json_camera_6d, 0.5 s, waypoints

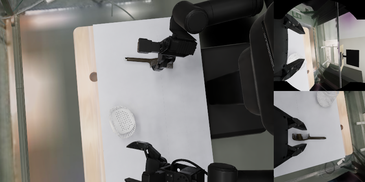R 78 -143 958, -26 6 97, 7 -99 8, 65. L -46 248 780, -81 -1 58, 6 -100 6, 108. Camera 1031, 0 -7 -100
{"right": {"position": [0.078, -0.143, 0.958], "rotation": [-0.964, -0.087, -0.250, 0.070, -0.995, 0.076], "gripper": 0.065}, "left": {"position": [-0.046, 0.248, 0.780], "rotation": [-0.580, -0.084, -0.810, 0.056, -0.996, 0.063], "gripper": 0.108}}

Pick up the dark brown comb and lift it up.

{"right": {"position": [0.037, -0.147, 0.994], "rotation": [-0.981, -0.082, -0.174, 0.072, -0.995, 0.064], "gripper": 0.042}, "left": {"position": [-0.046, 0.248, 0.780], "rotation": [-0.580, -0.084, -0.810, 0.056, -0.996, 0.063], "gripper": 0.108}}
